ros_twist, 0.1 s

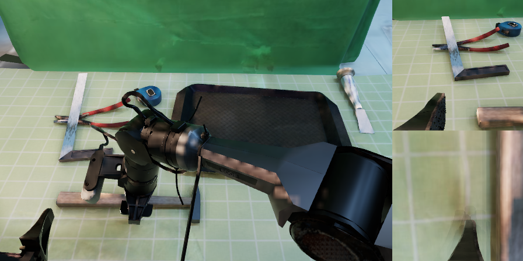R 275 137 21, 7 19 -98, 100 1 8, 60. L 181 292 144, 97 -4 -25, -5 -100 -4, 100. Camera 13 24 528, 66 0 -75, 2 -100 2

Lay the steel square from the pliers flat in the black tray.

right_twist: {linear: {x: -0.008, y: -0.010, z: 0.075}, angular: {x: 0.00, y: 0.00, z: 0.00}}
right_gripper: {position: 0.060}
left_twist: {linear: {x: 0.000, y: 0.000, z: 0.000}, angular: {x: 0.00, y: 0.00, z: 0.00}}
left_gripper: {position: 0.100}
